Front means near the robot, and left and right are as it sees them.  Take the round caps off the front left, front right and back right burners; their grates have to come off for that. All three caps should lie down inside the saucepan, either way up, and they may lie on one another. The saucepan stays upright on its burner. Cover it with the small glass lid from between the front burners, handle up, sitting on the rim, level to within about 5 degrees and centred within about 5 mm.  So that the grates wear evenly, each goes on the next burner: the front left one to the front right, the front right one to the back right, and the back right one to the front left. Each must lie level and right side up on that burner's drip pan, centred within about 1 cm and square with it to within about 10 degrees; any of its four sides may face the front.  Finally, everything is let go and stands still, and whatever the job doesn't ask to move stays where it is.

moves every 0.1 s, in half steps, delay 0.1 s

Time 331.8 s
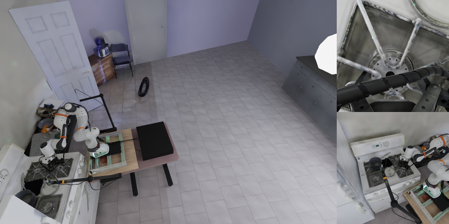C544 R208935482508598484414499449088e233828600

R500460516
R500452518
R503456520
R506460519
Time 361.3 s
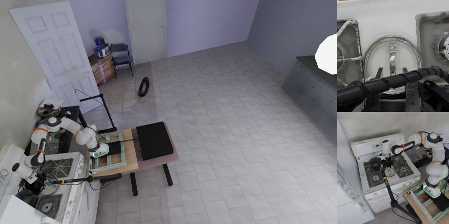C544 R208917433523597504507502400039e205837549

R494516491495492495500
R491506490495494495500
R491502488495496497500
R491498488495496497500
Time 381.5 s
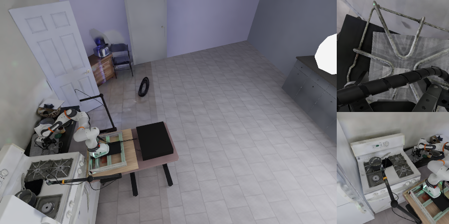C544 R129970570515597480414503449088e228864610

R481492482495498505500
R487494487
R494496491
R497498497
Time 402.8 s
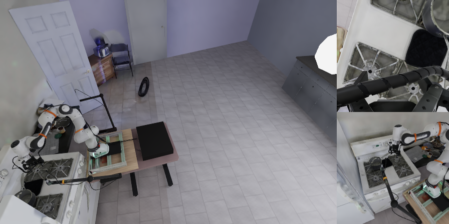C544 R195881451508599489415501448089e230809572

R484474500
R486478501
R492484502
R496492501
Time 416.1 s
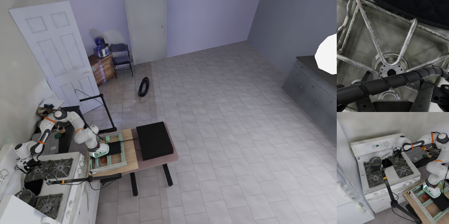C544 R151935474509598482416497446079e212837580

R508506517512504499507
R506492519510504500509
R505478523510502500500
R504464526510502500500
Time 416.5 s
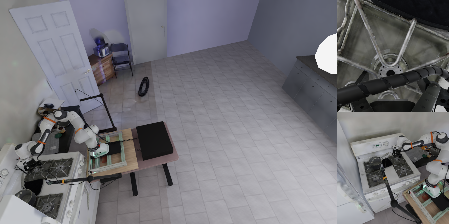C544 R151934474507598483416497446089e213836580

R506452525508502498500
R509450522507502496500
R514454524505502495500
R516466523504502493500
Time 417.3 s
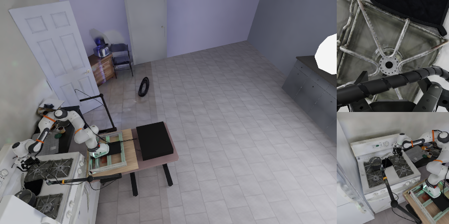C544 R149926475505599485415497447089e215832580

R519492518502500491500
R518492516502500491500
R518492516503500493500
R514492515
R510494510
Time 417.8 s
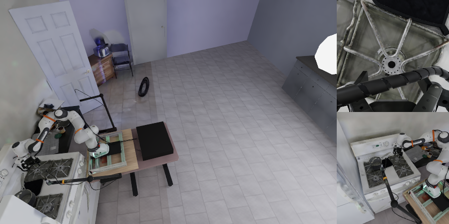C544 R151925477508599486415499448089e215831580

R508496506
R507500503
R504502501
hold
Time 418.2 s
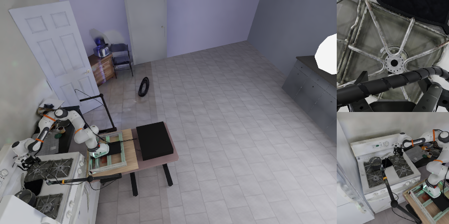C544 R152925478508599487415500447089e216830580

hold
hold
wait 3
R500478502
R504456507
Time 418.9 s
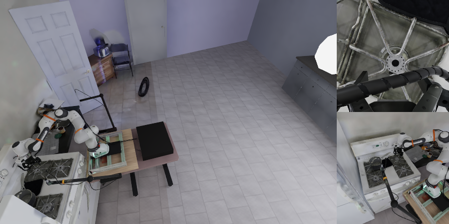C544 R152924478508599486415500447089e217829581

R509420522
R517396537
R525382564
R533380583
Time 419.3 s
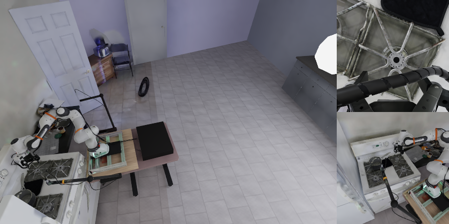C544 R154909482509598485415499447089e223825586

R540384602504502501500
R542388611504504501500
R539400606
R534410595
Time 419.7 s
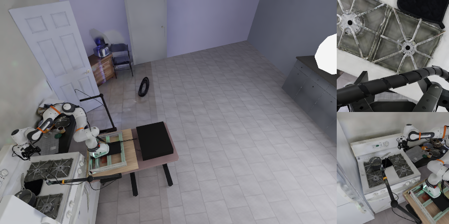C544 R160893496509599487415500448089e234820593

R525428572
R517442556500502502500
R509456537
R502464528
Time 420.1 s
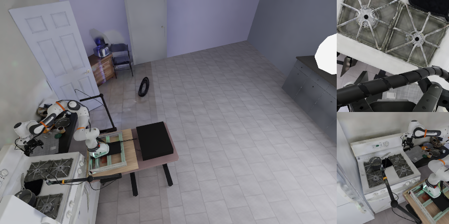C544 R165885505508599489415501448089e243817598

R499470521
R496472519
R493476516
R493478512
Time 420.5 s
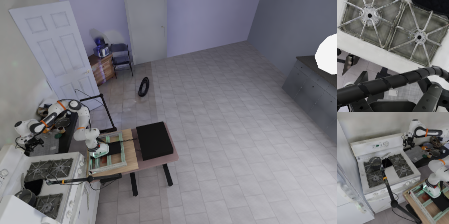C544 R165883507508599489415502448089e245817599

R492480510
R490482509
R492484508
R493488506
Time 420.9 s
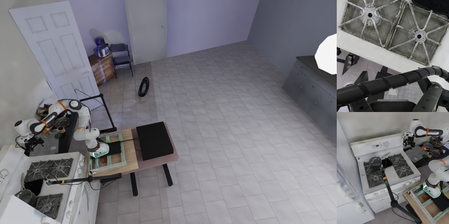C544 R165882508508599489414501448089e245817600

R494490501
R496494499
R497498497
hold
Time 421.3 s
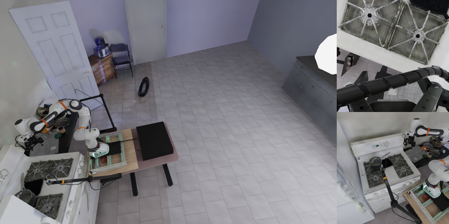C544 R164881509508599487414500449089e246818601

R499500496
R499502496
hold
hold
hold
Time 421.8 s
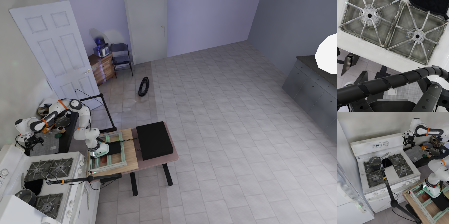C544 R165881508508599487414500448089e245818601

hold
hold
hold
hold
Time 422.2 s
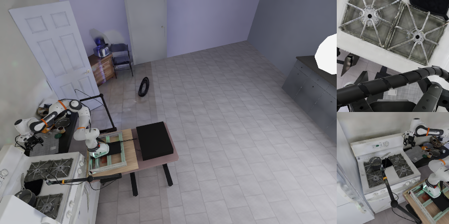C544 R165881508508599487414500448089e245818601

hold
hold
hold
hold
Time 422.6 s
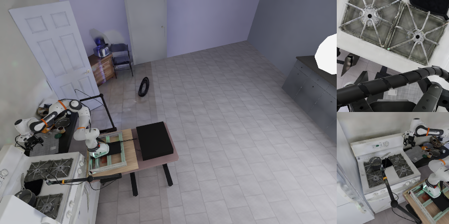C544 R165881508508599487414500448089e245818601

hold
hold
hold
hold
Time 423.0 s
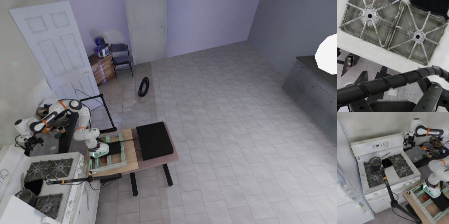C544 R165881508508599487414500448089e245818601

done
